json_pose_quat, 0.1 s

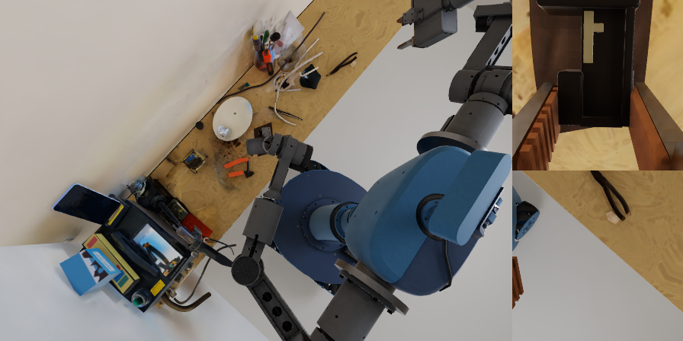R 267 -449 284, 31 5 -95, 60 -78 16, 68. L 409 -14 44, 18 -19 -96, -73 -69 -1, 26. Camera 269 234 1062, 11 -15 -98, -80 -60 0
{"right": {"position": [0.267, -0.449, 0.284], "rotation": [0.030, 0.932, 0.327, 0.154], "gripper": 0.068}, "left": {"position": [0.409, -0.014, 0.044], "rotation": [0.050, 0.910, -0.392, 0.123], "gripper": 0.026}}

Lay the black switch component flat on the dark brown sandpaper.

{"left": {"position": [0.409, -0.015, 0.044], "gripper": 0.021}}
